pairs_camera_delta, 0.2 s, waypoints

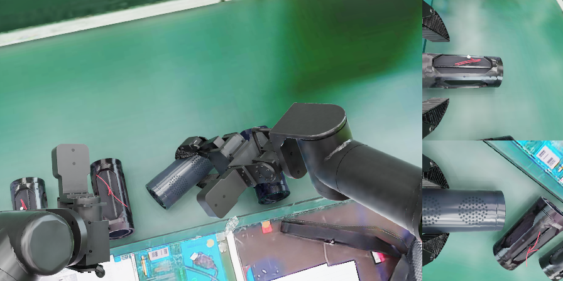R -38 52 1016, -60 13 79, -56 -78 -29, 59. L -299 149 915, -54 9 83, 84 0 54, 80. Camera 976, 0 -42 -91

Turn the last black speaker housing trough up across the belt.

R: position x=+2 y=-3 z=-13 rotation rx=-0.6 ry=+0.8 rz=+0.4 grip=-18 | L: position x=+8 y=+0 z=-23 rotation rx=+1.2 ry=+4.1 rz=-1.4 grip=+1
